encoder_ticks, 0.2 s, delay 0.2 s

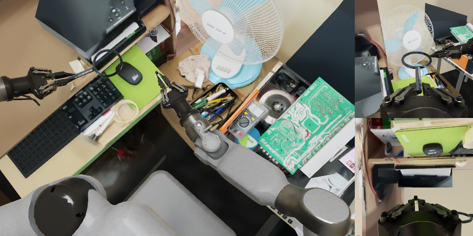R joints 5 88 -87 79 -112 -23 -14, 395 378 151, 26 96 -13, -97 26 -1, 6. L joints 127 -60 -97 -98 -44 2 70, 203 537 223, 81 -36 -45, -41 -91 0, 12. Camera 125 55 1173, 19 17 -97, 66 -75 0
2105,3051,1058,2947,775,1785,1885,6,3489,1365,947,936,1551,2073,2843,12

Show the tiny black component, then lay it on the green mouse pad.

2105,3076,1083,2975,820,1995,1873,0,3509,1262,943,1001,1549,2034,2788,0
